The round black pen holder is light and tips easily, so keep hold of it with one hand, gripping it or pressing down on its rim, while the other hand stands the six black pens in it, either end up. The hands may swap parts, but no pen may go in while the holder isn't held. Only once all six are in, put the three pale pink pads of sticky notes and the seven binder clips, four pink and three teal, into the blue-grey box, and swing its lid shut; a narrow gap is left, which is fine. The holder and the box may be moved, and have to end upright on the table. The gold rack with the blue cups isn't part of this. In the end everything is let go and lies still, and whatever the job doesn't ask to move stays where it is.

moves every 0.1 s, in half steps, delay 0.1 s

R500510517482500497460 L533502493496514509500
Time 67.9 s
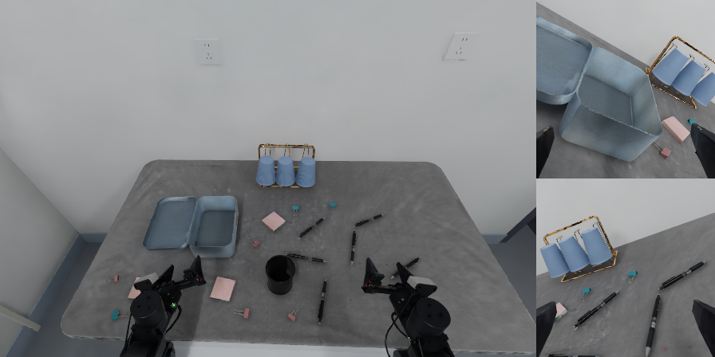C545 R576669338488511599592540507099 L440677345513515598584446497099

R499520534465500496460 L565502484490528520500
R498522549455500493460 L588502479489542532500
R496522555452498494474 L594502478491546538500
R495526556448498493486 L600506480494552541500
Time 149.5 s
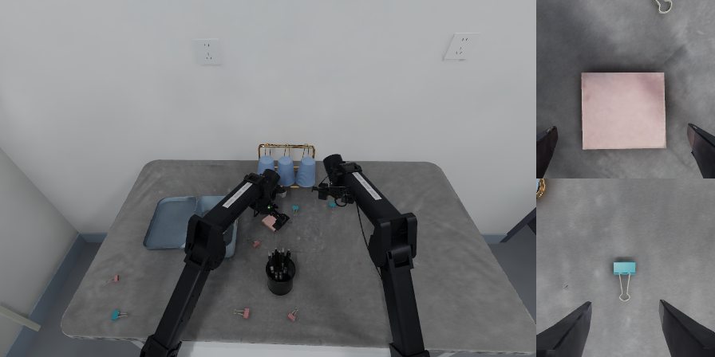C545 R559693415509592539597501477049 L502712402523596516569496428094

L510526510501500498460
L505514504500500500460
L503508500500500500460
L500508497499500502460
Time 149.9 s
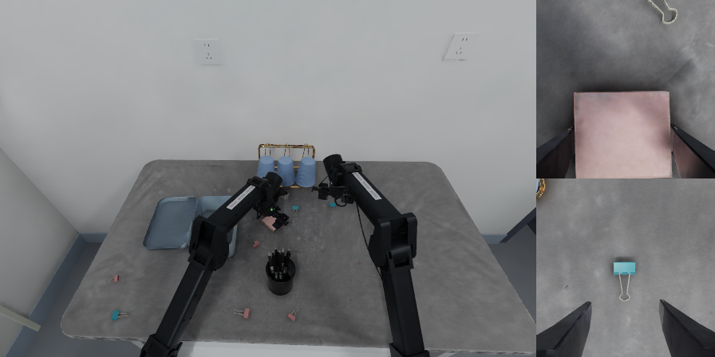C545 R559693415509592539597501477049 L503714404524596517569496427067

L500508497499500502460
L500508497499500502460
L500508497
L500508497
L498508499
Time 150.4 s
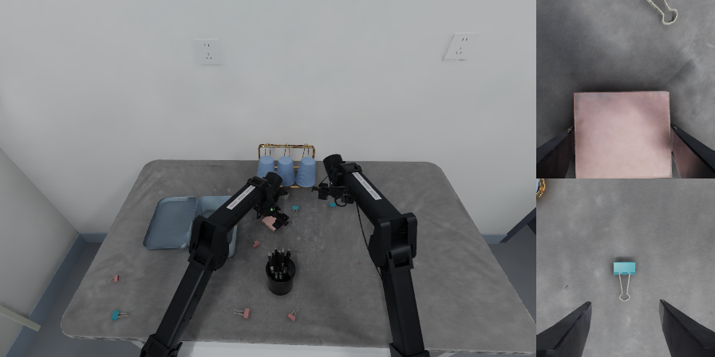C545 R559693415509592539597501477049 L503714404524596518569496427067

L498506499
L498506499
L498506499
L498504499
L498504499
L498504499
L498504499
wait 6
L493474490
L486444482498500503490
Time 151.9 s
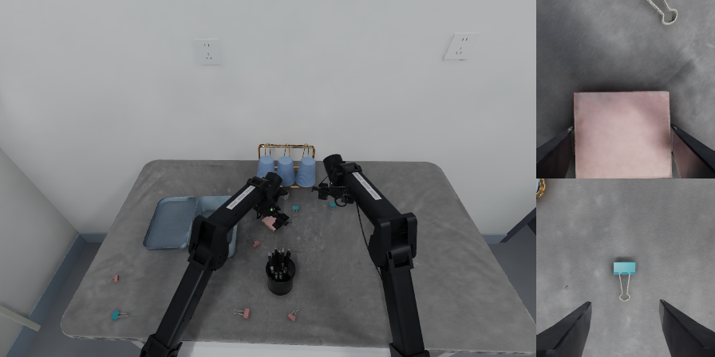C545 R559693415509592539597501477049 L503714404524595518569496427067

L461408473497500508490
L442374474501500506490
L414368480504500505490
L394384480502500507490
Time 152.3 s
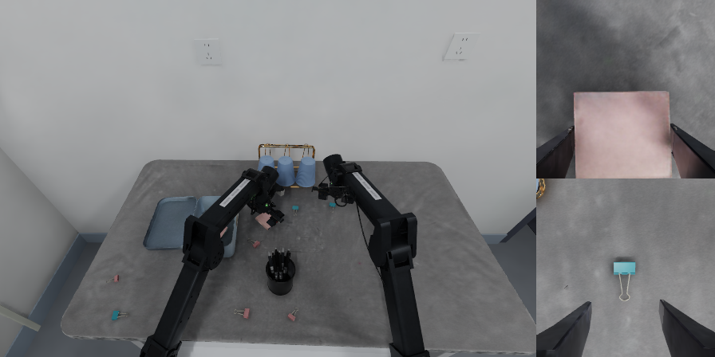C545 R559693415509592539597501477049 L494698398518597515569498428067

L377414477501500508490
L369434474501500508490
L366462479502502507490
L363484482504502508490
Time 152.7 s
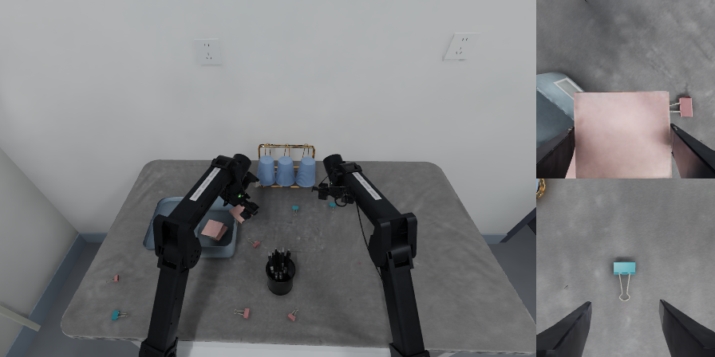C545 R559693415509592539597501477049 L469687394512598513570501429067

L383516489505504506490
L401534495507504508490
L444544505508504506490
L473546509508504503490
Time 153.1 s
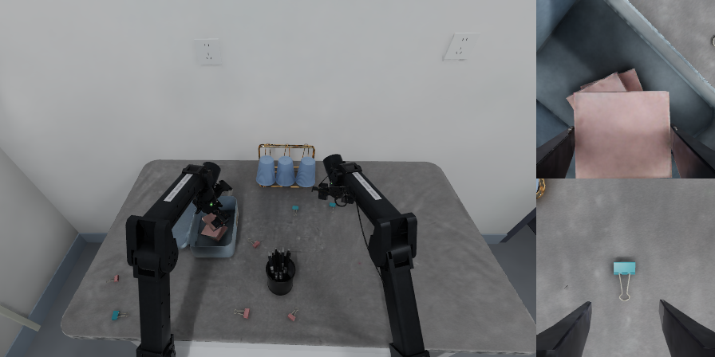C545 R559693415509592539597501477049 L448697390506599512570504429067

L493536512508502499490
L503530512507502498490
L503510512507502498514
L501494508507502498514
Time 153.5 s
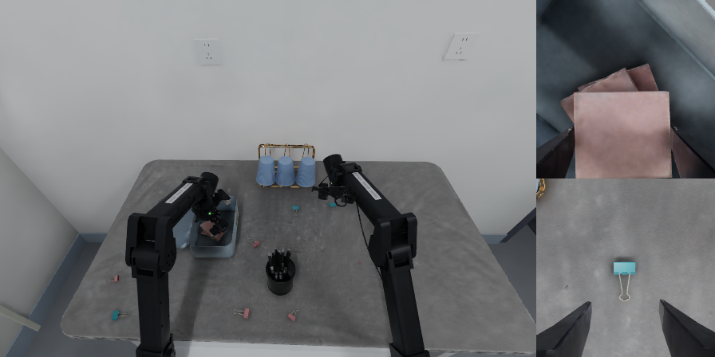C545 R559693415509592539597501477049 L448706391506599513569505428068

L502482507506500499511
L501480506
L501480506
L501480506
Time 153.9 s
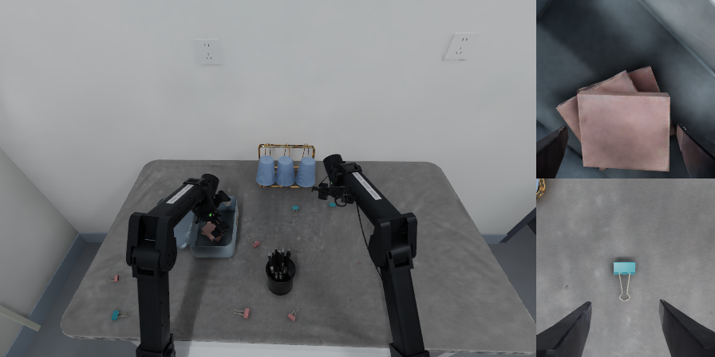C545 R559693415509592539597501477049 L448706391505599514569506428079

L502482504
L500488503
L502496501
hold
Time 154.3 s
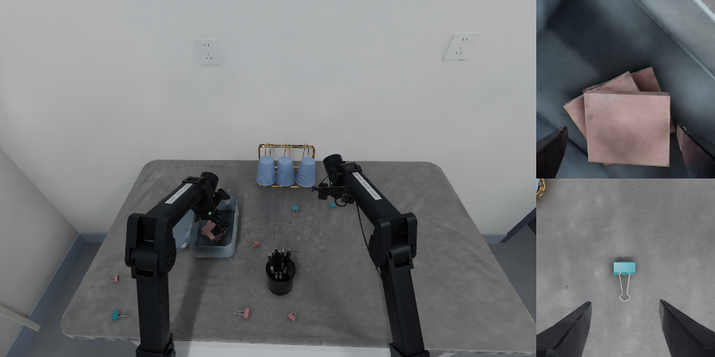C545 R559693415509592539597501477049 L448704392506599515569507428079

hold
L501468498
L499440494
L514434488496524499476
L529448482490548500476
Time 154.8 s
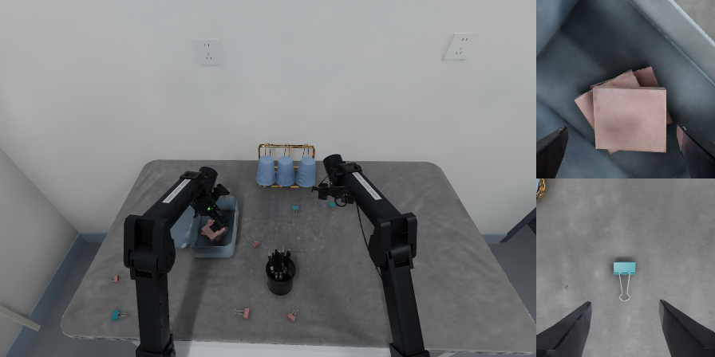C545 R559693415509592539597501477049 L448695392507598516567507426069

L568466466484570501487
L598478456484580501500
L615492451486582499500
L611502453488580499500
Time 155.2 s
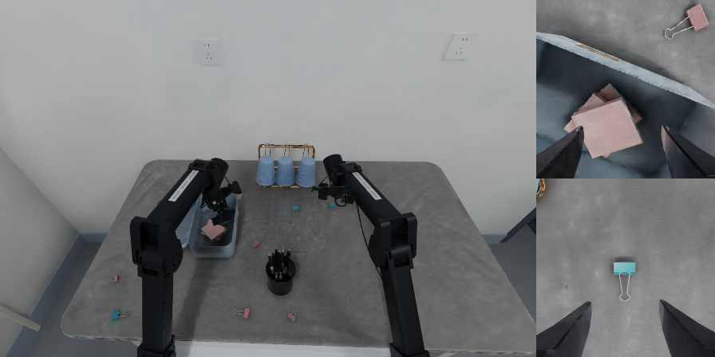C545 R559693415509592539597501477049 L465688387512599505526502404056

L591518459490574497500
L581526463491572496500
L561534473494566495500
L547540478494564495500
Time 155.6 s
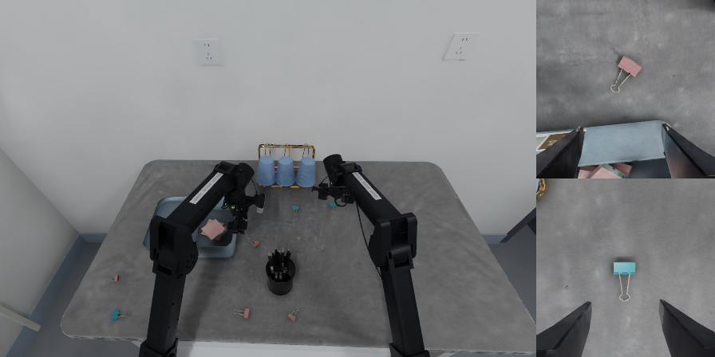C545 R559693415509592539597501477049 L481691380515599494482497402056

L524528488497540498500
L509516494498518499500
L502508497498506499500
L502508494
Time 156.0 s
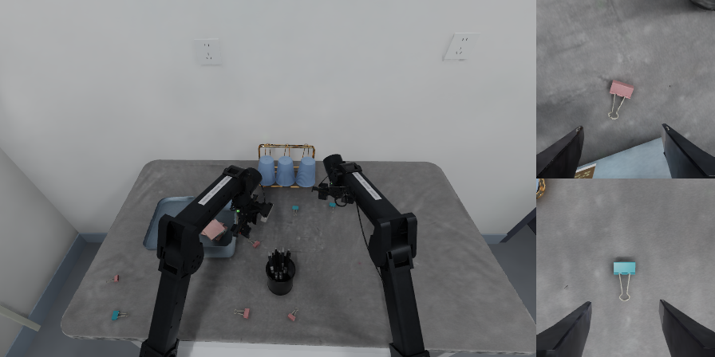C545 R559693415509592539597501477049 L484694380515599492466497406056

L500506493
L500506493
L501504496
hold
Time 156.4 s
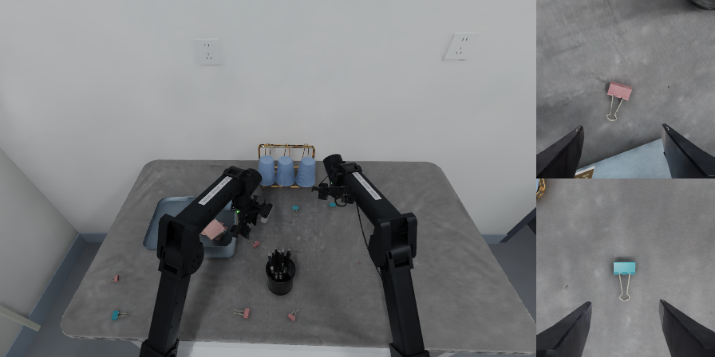C545 R559693415509592539597501477049 L484695379515598491465496406056

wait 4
L506536502503502510500
L512570504507502518500
L511588506509502522500
L510586507510502520500
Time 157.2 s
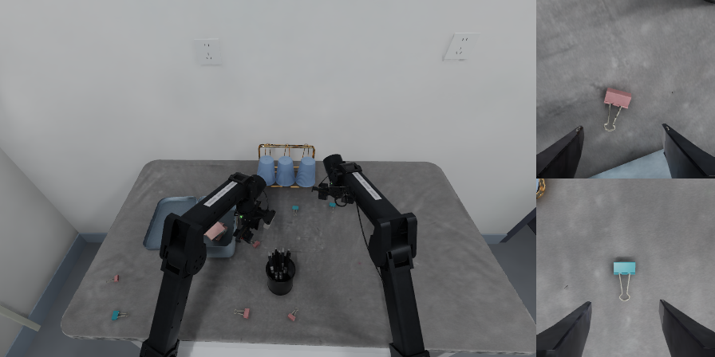C545 R559693415509592539597501477049 L486705378508599492462495408056

L504566508508498513500
L502552507505498506500
L500528507505498504460
L498512506503498502460
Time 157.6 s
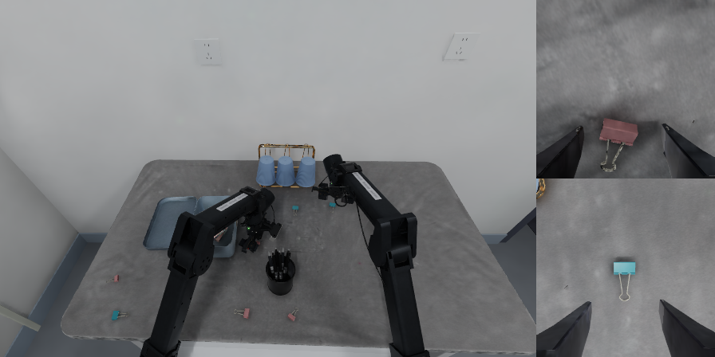C545 R559693415509592539597501477049 L487714378503600494462496408049

L496504502500498503460
L494504501499498504475
L494504501499498504475
L494504501499498504475
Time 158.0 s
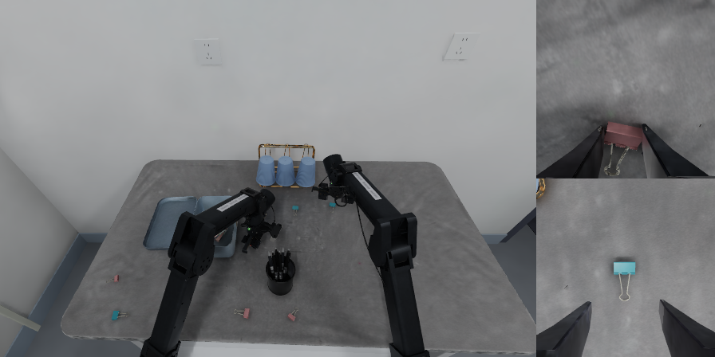C545 R559693415509592539597501477049 L487715379503600495462497408027

L494504501
L494504501
L497502500
hold
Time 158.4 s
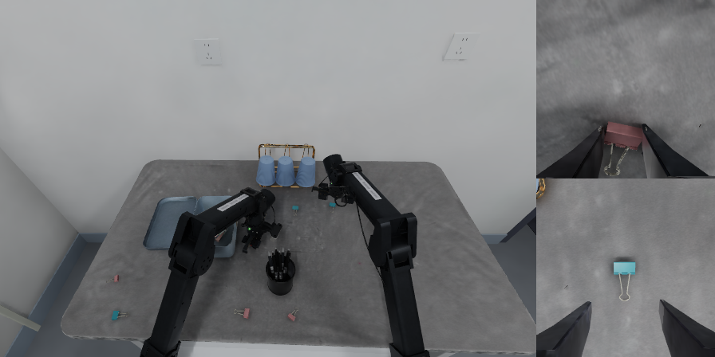C545 R559693415509592539597501477049 L487715379503600495462496407027

hold
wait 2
L497472500502498501490
L497442500503496500490
L496400505506492495490
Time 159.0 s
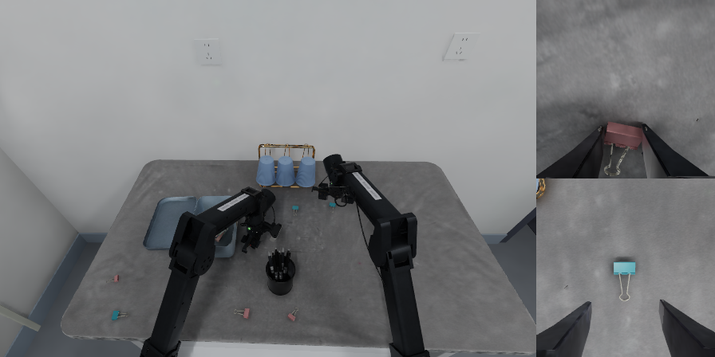C545 R559693415509592539597501477049 L485712378499600494464494407027

L494368511509488492490
L477360520512486491490
L462366524510488493490
L446396535510488493490
